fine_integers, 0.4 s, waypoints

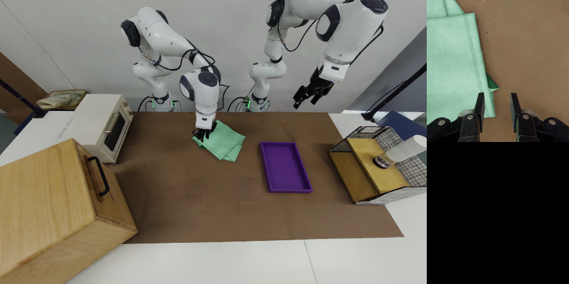R 529 -42 142, 2 -5 -100, 62 -78 5, 31. L 509 387 354, -2 -1 -100, 32 -95 0, 89. Camera 1017 -31 799, -58 4 -82, 2 100 4
52855,-4214,14188,29161,10100,109,3142,50914,38720,35446,30949,5012,-316,8900

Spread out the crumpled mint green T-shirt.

53012,-1655,5497,28179,12329,477,3193,50914,38720,35447,30949,5012,-315,8900
